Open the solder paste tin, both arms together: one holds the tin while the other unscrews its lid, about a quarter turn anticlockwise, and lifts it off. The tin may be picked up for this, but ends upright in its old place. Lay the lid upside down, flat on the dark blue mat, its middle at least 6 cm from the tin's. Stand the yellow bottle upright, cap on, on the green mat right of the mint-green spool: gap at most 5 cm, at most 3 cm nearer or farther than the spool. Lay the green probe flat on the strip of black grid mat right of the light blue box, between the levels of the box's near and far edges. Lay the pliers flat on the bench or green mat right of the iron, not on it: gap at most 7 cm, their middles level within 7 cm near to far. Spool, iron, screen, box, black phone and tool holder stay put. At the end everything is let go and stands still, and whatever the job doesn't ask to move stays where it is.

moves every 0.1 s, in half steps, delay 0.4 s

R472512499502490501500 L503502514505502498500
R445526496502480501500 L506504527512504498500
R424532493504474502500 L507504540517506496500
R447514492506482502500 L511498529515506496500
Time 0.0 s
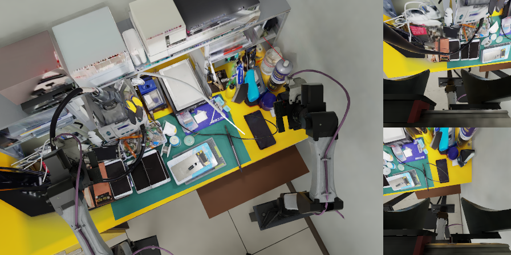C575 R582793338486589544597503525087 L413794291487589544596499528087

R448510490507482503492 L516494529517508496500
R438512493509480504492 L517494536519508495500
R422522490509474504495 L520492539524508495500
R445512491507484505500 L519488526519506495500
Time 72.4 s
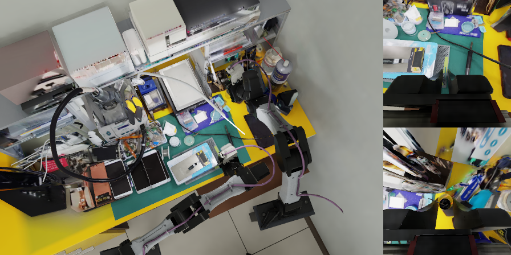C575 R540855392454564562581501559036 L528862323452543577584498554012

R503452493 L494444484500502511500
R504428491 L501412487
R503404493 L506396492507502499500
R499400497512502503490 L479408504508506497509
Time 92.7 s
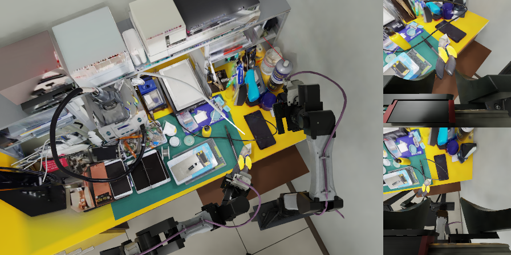C575 R582797337488591539597502524083 L547850302533536587593503464053

R494474513513498506500 L498518556505462498490
R494474513513498506500 L494518550505464498490
R495474511513498506500 L492520544503464499490
R495474511513498506500 L495522546503464497490
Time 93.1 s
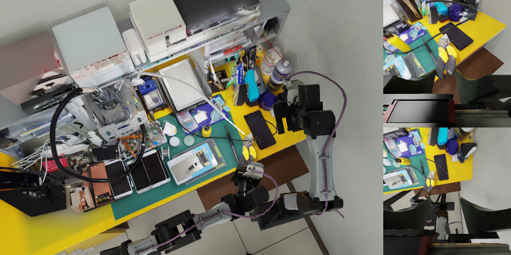C575 R582797337488591539597502524083 L554853312514536592598509482053

R495474511511498505500 L490522537504472495490
R495474511511498505500 L490524533504476495490
R495476511510498507500 L487526529503480499490
R496480509508498506500 L490530528504480502490
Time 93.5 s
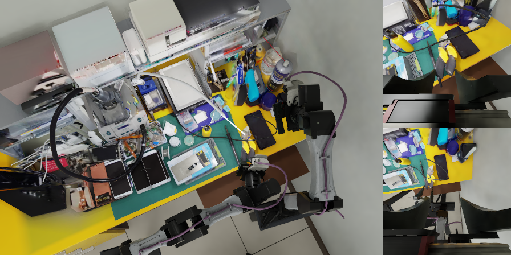C575 R582797337488591539597502524083 L555854318498536593599510498053

R496480509508498506500 L488534528503482503490
R496480509508498506500 L488534528503482503490
R496480509508498506500 L488532528501484503490
R496480509509498504500 L485528524501486503490
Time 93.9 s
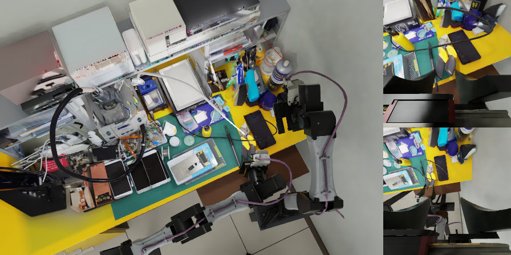C575 R582796337488591540597502525083 L557854321490535593599507508053

R496480509509498504500 L483526519501490503490
R496482509509498504500 L483524514503492503490
R496482509509498504500 L484524513502494505490
R496482509509498504500 L482526512501494507490
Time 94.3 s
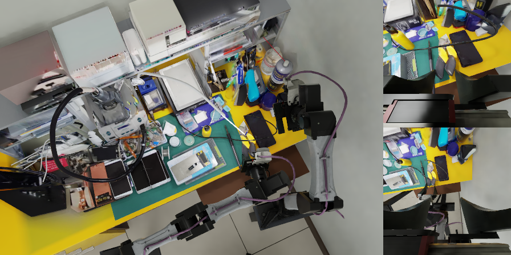C575 R582796337488591540597502525083 L557856323485535592599508513053

R496482509509498504500 L482526512499494506490
R496482509509498504500 L482526512499494506490
R497482507507498503500 L483526510499494506490
R498486504505498504500 L482526512499494506490
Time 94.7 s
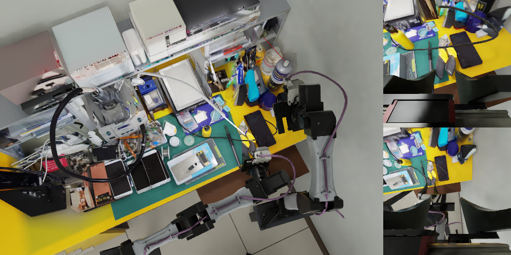C575 R582796337488591540597502525083 L557855324484534592599506515053

R499492502 L484526513501494507490
L484526513500494509490
L484526513500496509490
L482526512499496508490
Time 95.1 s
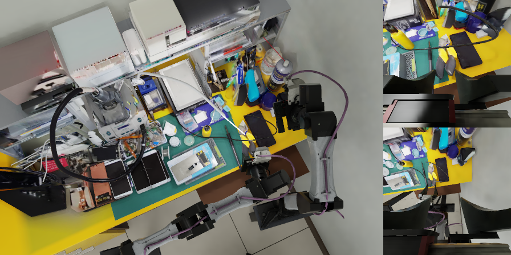C575 R582794338487589543597502525083 L557855324484534592599506515053

L481528509499496508490
L481528509499496508490
L481528509499496508490
L481528509499496508490
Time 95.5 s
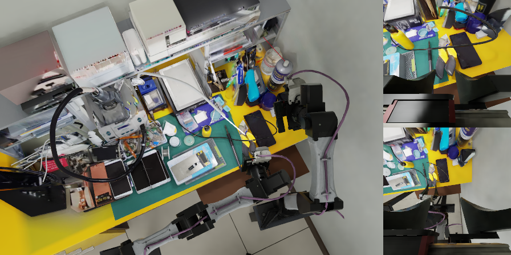C575 R581794338486589543597503526083 L558855324484534593599505516053

L481528509499496508490
L481528509499496508490
L481528509499496508490
L484528506499496508490
L488526502499498508490
L494516498499500506490
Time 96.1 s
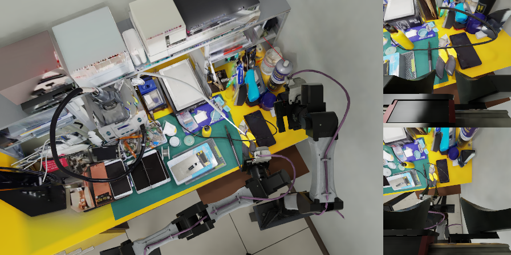C575 R581793338485589544597503526083 L557855324484534593599505516053

L497506497
L499502497
L497502497
hold
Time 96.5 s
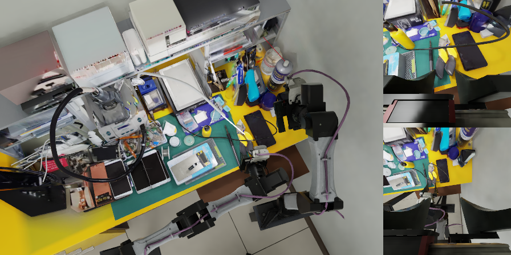C575 R581793338485589543597503526083 L556858326481534592598507518053

L507500499
L515496500
L517502501
L516504498
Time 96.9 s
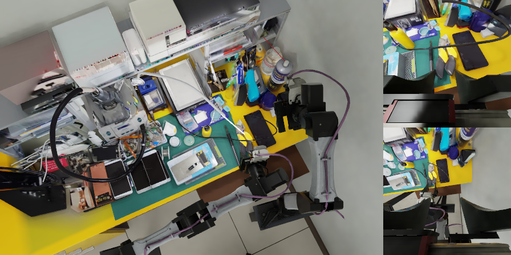C575 R581793338485589543597503526083 L555859326481534592598507518053

L512506497
L512506498
L512504498
L510502498
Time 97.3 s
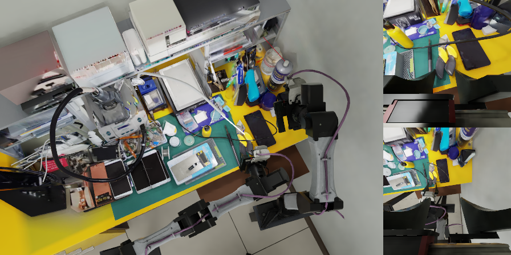C575 R581793338485589543597504526083 L556861326480534592598510518053

L509502495498502499514
L509502495498502499511
L509502495499502497509
L511502494
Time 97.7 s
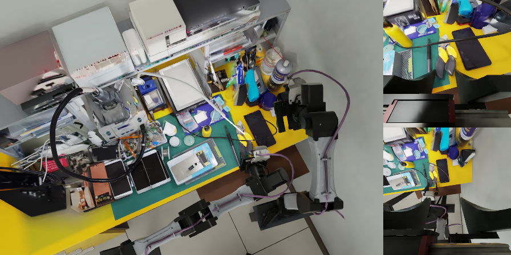C575 R581793338485589543597504526083 L556862326480533592598509518053

L509504493
L511504494
L513482486
L516460479498506499500
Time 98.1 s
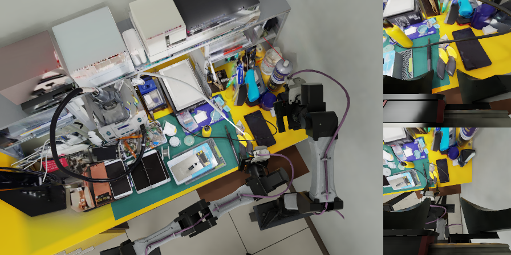C575 R581793338485589543597504526083 L556862326479533592598509518064

L516440474499508497500
L518420469500510496500
L498390449501524494508
L476362435500536491508
L456346426497546497513
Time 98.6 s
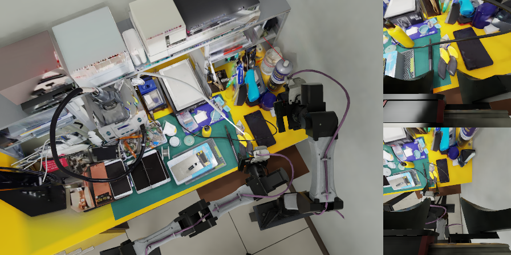C575 R581793338485589543597504526083 L555862326479533592598511519064

L450348424496552500509
L449370421495556507513
L453390418493558510509
L478428440494546508505
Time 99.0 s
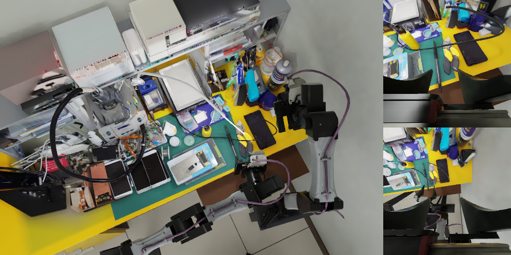C575 R581793338485589543597504526083 L551851320488532594599507511072

L504456460496532505500
L517486475495522502500
L519498478495518502500
L517492481496516500500
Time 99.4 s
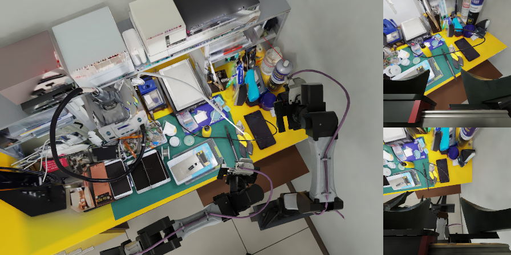C575 R581793338485589543597504526083 L540831310507532595599507491086

L515490480496514498500
L514490482496512498500
L514490482496512498500
L514488482497512497500
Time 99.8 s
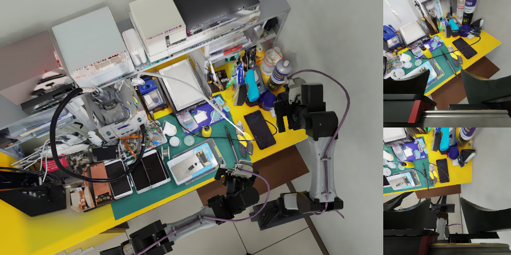C575 R581793338485589543597504526083 L539828309512533594598509484086

L514488482497512497500
L514488482496512498500
L514488482497512497500
L514488482497512497500
L514488482497512497500
L514488482497512497500
L514488482497512497500
L511486485497510497500
L508484491499506497500
L502486494
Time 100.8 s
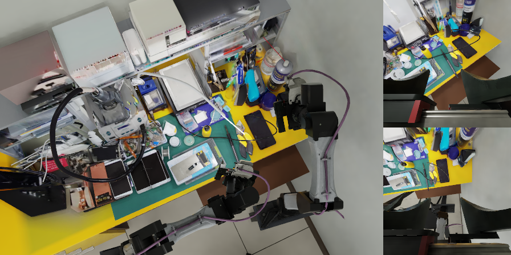C575 R581793338485589543597504526083 L540829308513533593598510483086

L502492496
L502492496
L501492498
L501492498
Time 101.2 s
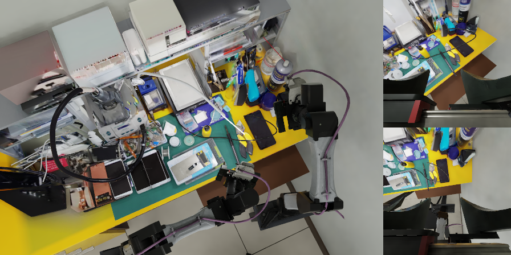C575 R581793338485589543597504526083 L541828307517534592597508479086

L501492498
L501490498
L501492498
L501490498
L501490498
L501490498
L501490498
L501490498
L501490498
L502490501
L502494501
L502496501
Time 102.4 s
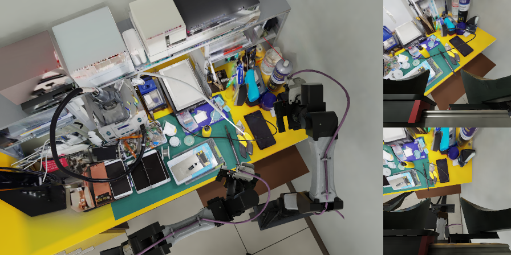C575 R581793338485589543597504526083 L541828306517535592597509479086

done
